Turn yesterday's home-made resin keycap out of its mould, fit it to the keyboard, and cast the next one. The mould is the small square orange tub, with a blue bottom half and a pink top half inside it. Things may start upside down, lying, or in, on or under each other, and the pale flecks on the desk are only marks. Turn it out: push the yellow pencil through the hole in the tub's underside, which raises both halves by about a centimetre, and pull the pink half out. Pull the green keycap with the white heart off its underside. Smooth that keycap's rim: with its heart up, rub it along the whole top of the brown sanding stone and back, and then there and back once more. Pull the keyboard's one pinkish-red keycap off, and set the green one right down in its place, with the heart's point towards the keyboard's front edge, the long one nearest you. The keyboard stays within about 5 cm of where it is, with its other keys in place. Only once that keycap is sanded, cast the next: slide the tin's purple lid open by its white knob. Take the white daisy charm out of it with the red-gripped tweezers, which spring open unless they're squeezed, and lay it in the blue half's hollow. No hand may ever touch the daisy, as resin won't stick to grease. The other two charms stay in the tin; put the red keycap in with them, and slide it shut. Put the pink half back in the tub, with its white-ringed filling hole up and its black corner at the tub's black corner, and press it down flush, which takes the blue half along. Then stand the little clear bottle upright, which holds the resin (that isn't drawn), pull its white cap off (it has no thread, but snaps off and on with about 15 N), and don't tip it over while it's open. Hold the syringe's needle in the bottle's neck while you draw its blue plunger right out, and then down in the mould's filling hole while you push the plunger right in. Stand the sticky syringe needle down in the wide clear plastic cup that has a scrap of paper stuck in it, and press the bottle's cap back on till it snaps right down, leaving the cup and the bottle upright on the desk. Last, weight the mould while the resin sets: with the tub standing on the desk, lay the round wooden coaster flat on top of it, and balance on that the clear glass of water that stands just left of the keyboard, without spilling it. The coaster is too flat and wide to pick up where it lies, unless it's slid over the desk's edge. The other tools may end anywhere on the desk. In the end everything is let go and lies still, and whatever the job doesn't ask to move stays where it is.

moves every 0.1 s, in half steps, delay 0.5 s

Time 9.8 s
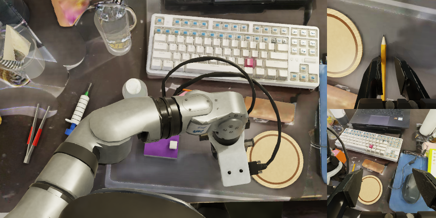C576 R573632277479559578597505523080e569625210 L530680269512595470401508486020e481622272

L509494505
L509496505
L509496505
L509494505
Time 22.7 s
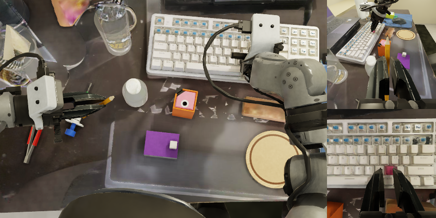C576 R543670318503588547600501491015e554624257 L475644289594531517518501402007e415606244

R506512489
R512512488495502497500
R518512487495502495500
R525514488495504493500
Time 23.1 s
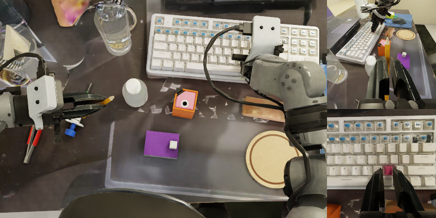C576 R544671318504588547600501491015e554625256 L475644289594531517518501402007e415606244

R523512488495504495500
R518512487495504495500
R511510490497502496500
R505508491496500499500
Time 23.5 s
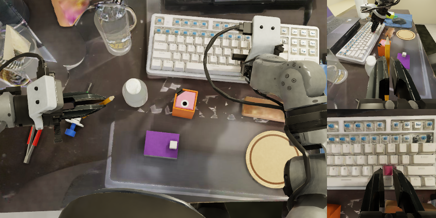C576 R544671318504588547600501490015e554625256 L475644289594531517518501402007e415606244

R499508492496500501500
R497508492
R499506492
R501506494
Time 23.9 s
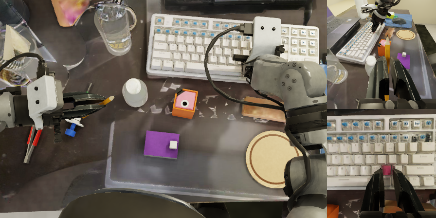C576 R545672317504588547600500490015e554625256 L475644289594531517518501402007e415606244

R501506494
R501506494
R501506494
R501506494
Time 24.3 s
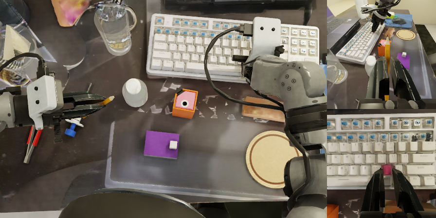C576 R545672317505588546600500490015e554625256 L475644289594531517518501402007e415606244

R501506494
R501506494
R501506494
R501506494
R501506494
R501506494
R501506494
R501506494
R501506494
R501504494
R501504496
R501504496500498500486
R501504496500498500486
R502502498500498500488
R502502498498500498488
R502502498498500498488
R500500500500500500490
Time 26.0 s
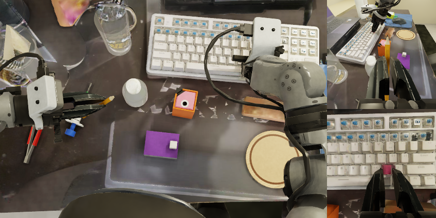C576 R545672317504589546599500490013e554625256 L475643289594531517518501402007e415606244

R500500500
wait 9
R501490506504500499490
R500480514506498499490
R500476512506498499490
R500470512
R499460508504500499490
R501454506502500500490
R500444512506500499490
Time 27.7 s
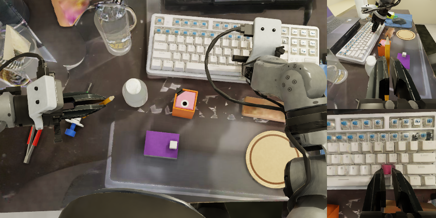C576 R545672317504588547599501490013e554625256 L475643289594531517518501402007e415606244

R499436518510500498490
R490456514509498503490
R492466515509500503490
R494474517509500503490
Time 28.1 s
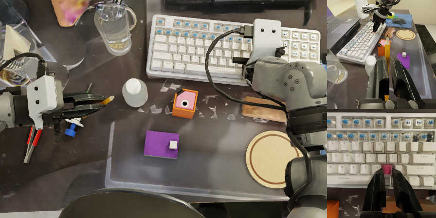C576 R545672316504590544600500491013e554625256 L475643289594531517518501402007e415606244

R494478517509500503490
R493478517509500503490
R494478517508500501490
R494478517508500501490
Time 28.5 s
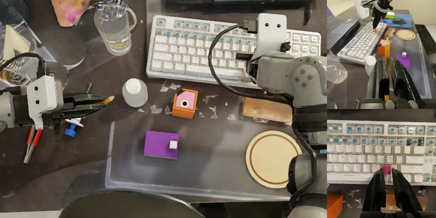C576 R545666315505590544600499491013e555623256 L475643289594531517518501402007e415606244

R493478517509500503490
R493478517509500503490
R493478517509500503490
R493478517509500503490
R493478517509500503490
R494482513506500501490
R495488509
R499494504
R498498502
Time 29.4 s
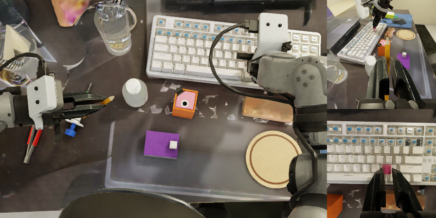C576 R546665315505590544600499490013e555623257 L475643289594531517518501402007e415606244

hold
hold
hold
hold
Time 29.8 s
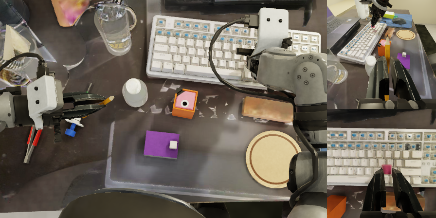C576 R545663317505588546600500490013e555623257 L475643289594531517518501402007e415606244

hold
R481490481500484500490
R461482457498470500490
R464484461498474500490
R461492457498470500490
R458502448498466500490
R448522439498460500490
R449536441498462500490e519514467
R463536457498470498490e520504475
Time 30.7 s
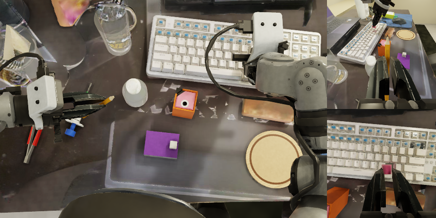C576 R542662314501588547600500497013e555624256 L475643289594531517518501402007e415606244

R468542464498476498490
R471546470498480500490
R480544473500484498490
R483536478500486500490
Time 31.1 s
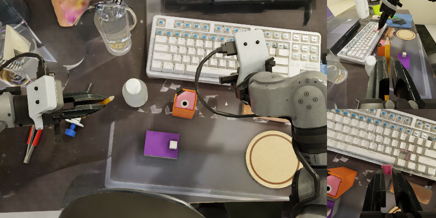C576 R534662305491589546598500519013e557627251 L475643289594531517518501402007e415606244

R487528484498490500490e509498491
R494526489e509496495
R501526492
R497524496
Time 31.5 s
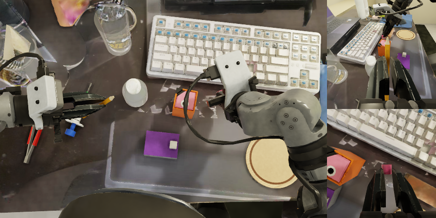C576 R529669299485589543594500533013e559628247 L475643289594531517518501402007e415606244

R506524497
R507528495
R507528495
R505526495
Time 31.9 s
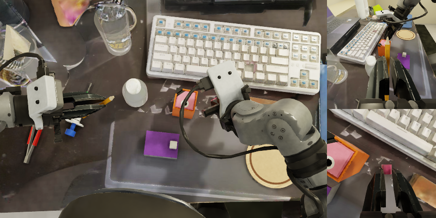C576 R526673296482589542592500539013e560629246 L475643289594531517518501402007e415606244

R505518495
R505514493
R505512493
R507512493
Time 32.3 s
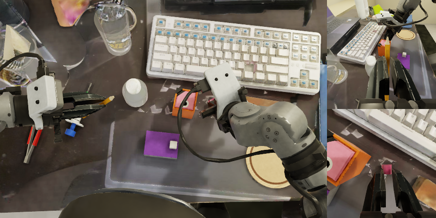C576 R526675297481588543592500540013e560629246 L475643289594531517518501402007e415606244

R505510495
R505510495
R505510493
R505510495
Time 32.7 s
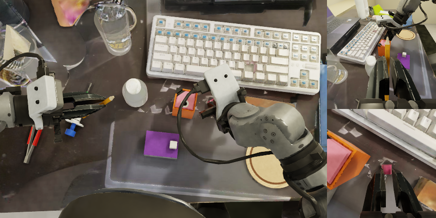C576 R525677297481588543592500540013e560629245 L475643289594531517518501402007e415606244

R505510495
R505510495
R507510495
R505510495
R505510495
R505510495
R505510495
R505510495
R505510495
R505510495
R505508495
R503506495
R502504498
R502504498
R502504498
R502504498
R501504496
